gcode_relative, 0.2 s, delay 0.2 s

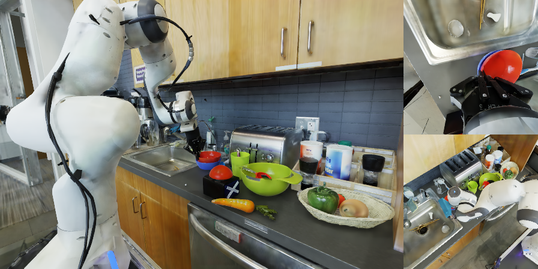R 594 243 69, 19 -4 -98, 95 -23 19, 5. Camera -118 -438 382, 73 66 -19, 67 -74 -4

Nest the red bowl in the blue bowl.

G91 G1 X-0.3 Y0.0 Z-0.2 A0.0 B0.0 C0.0 S0.0
